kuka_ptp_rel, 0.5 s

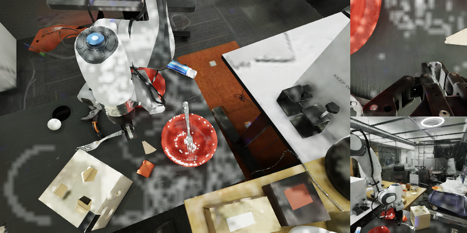R joints 17 59 -9 -104 13 164 60, 604 57 57, 4 -4 -100, 89 45 1, 18. Camera 834 207 624, -45 0 -89, -2 100 0

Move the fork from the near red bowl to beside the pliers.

PTP_REL {A1 -0.45, A2 1.70, A3 0.39, A4 1.21, A5 0.40, A6 0.59, A7 -0.35}
GRIP(0.0)
